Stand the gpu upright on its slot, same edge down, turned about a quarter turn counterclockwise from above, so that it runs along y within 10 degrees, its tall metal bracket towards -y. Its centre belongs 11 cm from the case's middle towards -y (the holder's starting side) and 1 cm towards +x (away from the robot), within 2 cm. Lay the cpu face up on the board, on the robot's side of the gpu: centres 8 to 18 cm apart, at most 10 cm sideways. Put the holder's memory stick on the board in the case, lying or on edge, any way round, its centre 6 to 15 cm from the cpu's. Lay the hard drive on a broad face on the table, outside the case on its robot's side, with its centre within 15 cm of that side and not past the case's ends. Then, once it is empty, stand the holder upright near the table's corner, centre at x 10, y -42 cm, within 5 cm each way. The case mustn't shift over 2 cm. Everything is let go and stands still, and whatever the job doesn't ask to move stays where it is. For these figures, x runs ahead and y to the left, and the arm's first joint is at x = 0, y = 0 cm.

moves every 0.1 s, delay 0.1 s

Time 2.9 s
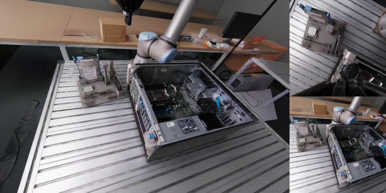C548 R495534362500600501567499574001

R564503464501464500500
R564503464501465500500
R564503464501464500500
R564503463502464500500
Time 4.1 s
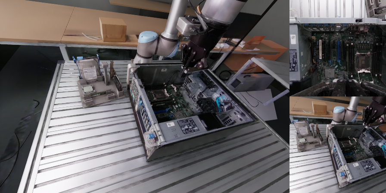C548 R545561331498600505472495596001

R494548500
R497525500
R498512500
hold
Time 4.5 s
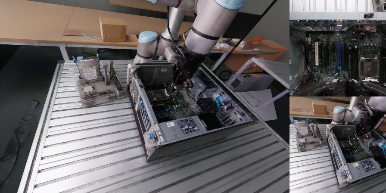C548 R543576331498600505472495596001

hold
hold
R500485499501500500540
R500470498501500500540
R491451503500499500540
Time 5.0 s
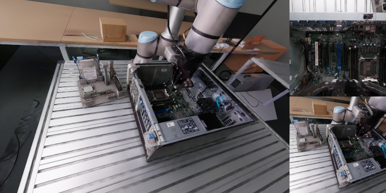C548 R543573331498600506472494596009

R482445510499498500529
R464456522499497500517
R453472530500496500500
R443489537500496499500
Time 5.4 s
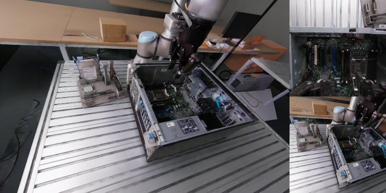C548 R535557335498600505469494595046

R442493539500496499500
R442497539500496500500
R443497539500496500500
R443497538500496500500
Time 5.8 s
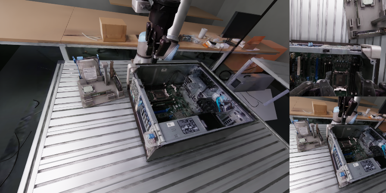C548 R514554349498600505464494593047

R442497539500496499500
R442497539500495500506
R442497539500495500506
R442497538500496500506
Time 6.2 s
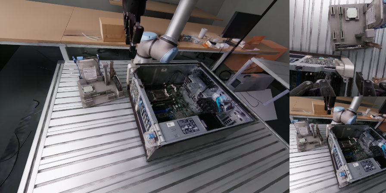C548 R493553363498600505459495591050

R442498537500496500500
R439500531501497500500
R437502526500497500500
R435504515
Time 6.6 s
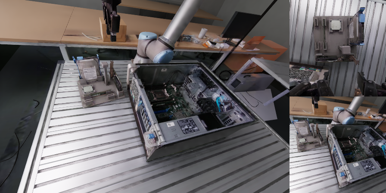C548 R472553376498600505455494589053

R435505509
R445506501
R456505500
R477503499
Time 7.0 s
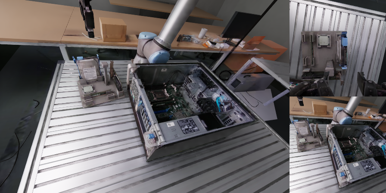C548 R450555379498600505454495589053

R490500500
hold
hold
hold
R504485496496497498524
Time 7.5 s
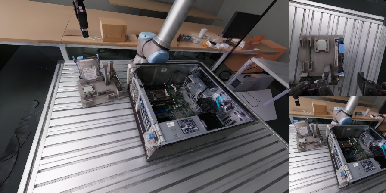C548 R446556379498600505454495589053

R508471491492494496524
R516452485487491494517
R521444483484489493500
R533442482481486495492
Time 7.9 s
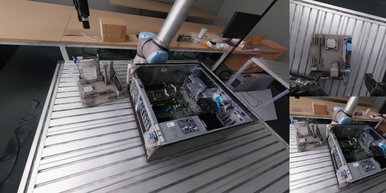C548 R450544375503600494447507585074

R541447482479484497500
R553456483479483500495
R556460484479482501500
R561466487479482503500
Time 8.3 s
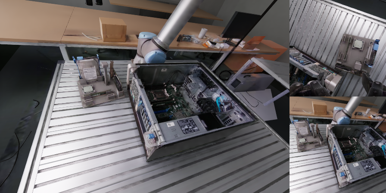C548 R465526369510595470432528568068

R562468489479482503500
R565479500482484503500
R566488510484486502500
R560506525490491501495
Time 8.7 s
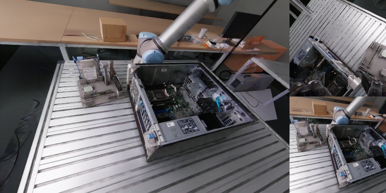C548 R488516367516586451419539543067

R552516532493494501495
R538522532498498500500
R528519527
R514512515
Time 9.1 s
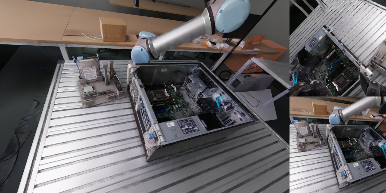C548 R506521377519582445416542534062

R505504506
hold
hold
hold
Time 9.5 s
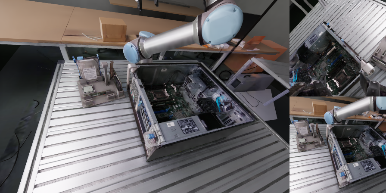C548 R509523380519582445416542534062

R495487508500500500460
R490473516500500500460
R483454527500500501460
R481447531500500500460
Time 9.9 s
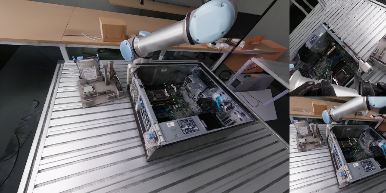C548 R506517383518582446416542534034

R477441536500500500475
R477442538499500500483
R470455545500501500500
R465469551500502499500
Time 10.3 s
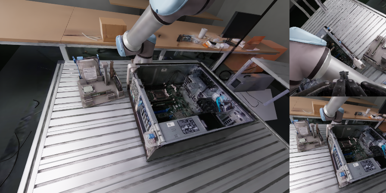C548 R498496396518582445416541534001

R459496555501503498500
R458514554501503498500
R459531552501504498500
R460534552501504498500
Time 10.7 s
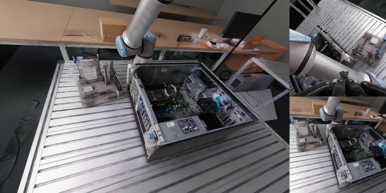C548 R484495415518582446418543538001

R461536551501504498500
R460536550501504498500
R460537550501504498500
R460537550501504498500
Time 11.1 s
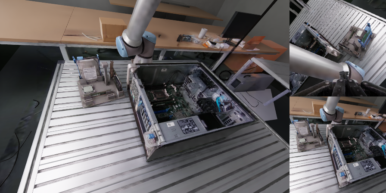C548 R470508434517582446421544542001

R460537550501503498500
R460537550501503498500
R462542545501504498500
R465548541501504498500
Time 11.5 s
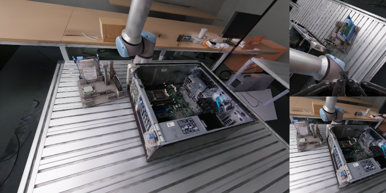C548 R456521452517583447424545546001

R476559521500503498500
R485566505
R498568485
R504565478
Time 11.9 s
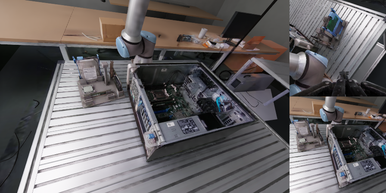C548 R448542459517583446426547549001

R509554476
R509545478
R508531484
R507525486
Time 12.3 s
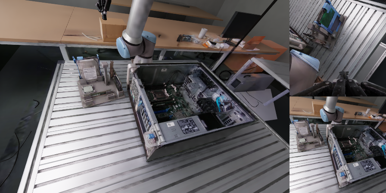C548 R450561452517583446426547549001

R505518490
R504514492
R502508496
R501503498
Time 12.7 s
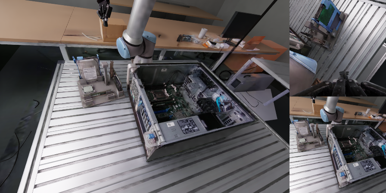C548 R452568448517583446426547549001

R500500499500500500540
R500500499500500500540
R500500500500500500540
R500500500500500500536
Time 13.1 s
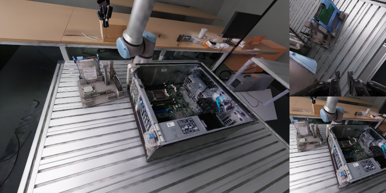C548 R452568448517583446426547549023

R500500500500500500522
R500500500500500500509
hold
hold
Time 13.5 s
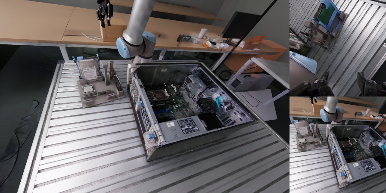C548 R452568448517583446426547549053

R501485499
R501469498
R500462492501500500495
R499468487501500500495
R496508483501501500495
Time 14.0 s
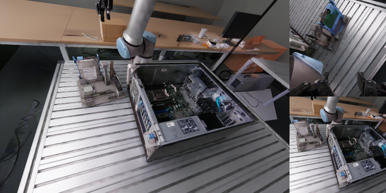C548 R452559447517583446426547549050

R494542483501502500500
R498556466505504500500
R503541449509506501500
R509520434513508502500
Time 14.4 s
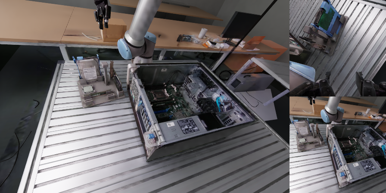C548 R451570438515585449428545553047

R511509431513508502500
R512501429513509501495
R512501429513509501495
R512501429513509501494
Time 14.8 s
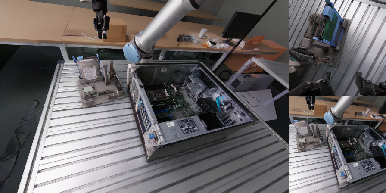C548 R454574413509592462433533567044

R513501430514508502500
R513501430514509501500
R513501430514509501500
R511501429513509501500
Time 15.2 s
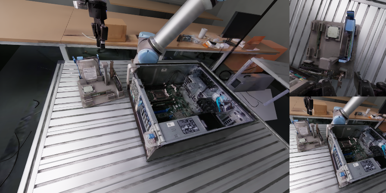C548 R459574387504598478441520578041

R512503429513508502500
R509516433512508502494
R507528438512508501494
R501547456508506501495
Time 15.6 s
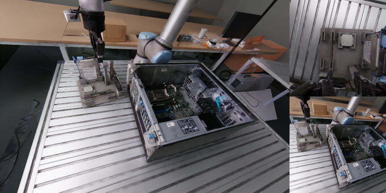C548 R462577362501600494449506586037

R497557469505504501500
R495555487
R495546494
R497525500
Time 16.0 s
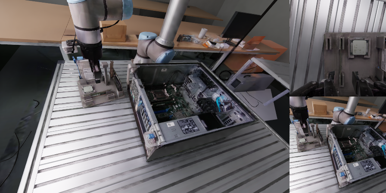C548 R461595352500600500454500589034

R499512500
hold
hold
hold
R500484501501500500466
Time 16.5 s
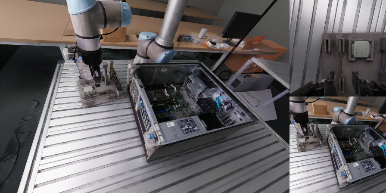C548 R460600352500600500454500589034

R500468501501500500466
R503445501500500500468
R508437501499500500486
R514429503
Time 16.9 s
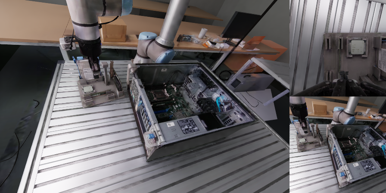C548 R461588352500600501454499589000

R518430504500501500500
R529435504501507500500
R539440503502512499500
R554455501503521499500
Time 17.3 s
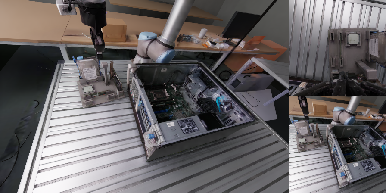C548 R469563354501600501458499591000

R562465500504526498500
R570482498506532498500
R571490498506534498500
R573498497506535498500
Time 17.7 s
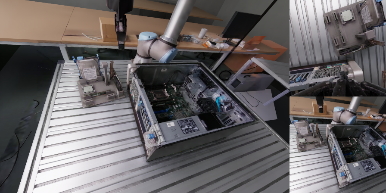C548 R492552353504600507490494599000

R573498498505535498500
R573498498506535498500
R573497498506536498500
R573498497506536498500
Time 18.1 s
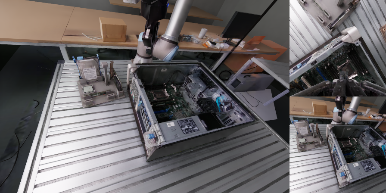C548 R518552352511599511533486593000

R573498497506535497500
R573499497506535497500
R573499496506535498500
R572506497506535498500
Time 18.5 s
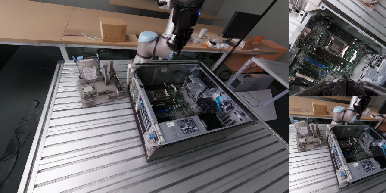C548 R544551351519597512570478568000

R571513497506534498500
R560531499504528498500
R551546501504522499500
R530562503502512499500
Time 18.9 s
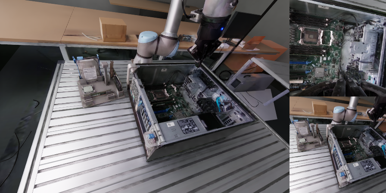C548 R568558350525596509590473535000

R518568504501505499500
R504566503
R502560502
R497545500
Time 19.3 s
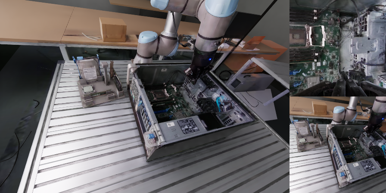C548 R574581351527596508592472528000

R495536499
R496522499
R498518500
R500509500
